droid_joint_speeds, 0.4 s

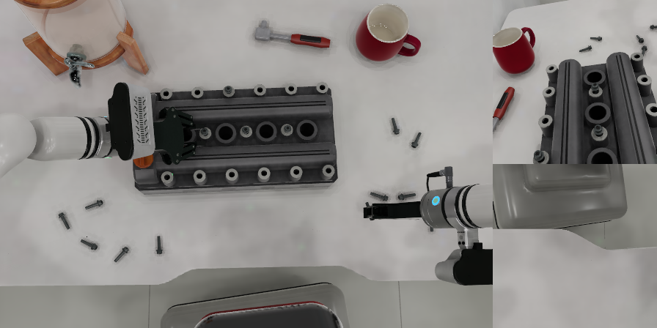R joints 14 64 -132 -106 -97 -48 33, 230 -212 92, 10 41 -90, 8 90 42, 12. L joints -40 -83 130 66 68 50 -90, 384 73 135, 14 -68 -72, -98 2 -20, 22. Camera 160 12 972, 20 -2 -98, -10 -99 0

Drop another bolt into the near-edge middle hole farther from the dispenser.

[0.11, 0.14, 0.13, 0.23, 0.44, -0.12, 0.31, 1.00, -0.09, 0.15, 0.13, 0.17, 0.15, 0.20, 0.14, 0.63]
